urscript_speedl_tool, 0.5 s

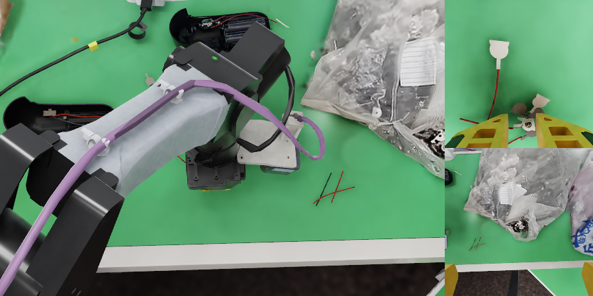R 272 548 266, -1 89 46, 100 0 0, 93. L -20 837 267, -1 100 0, 5 0 -100, 17. Camera 856, -1 94 33, 100 1 0

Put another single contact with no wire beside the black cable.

speedl(in_tool([0.000, 0.000, 0.000, 0.00, 0.00, 0.00]), a=5) # right
rq_move(0) # right
speedl(in_tool([-0.001, 0.001, -0.039, 0.00, 0.00, -0.01]), a=5) # left
rq_move(255) # left
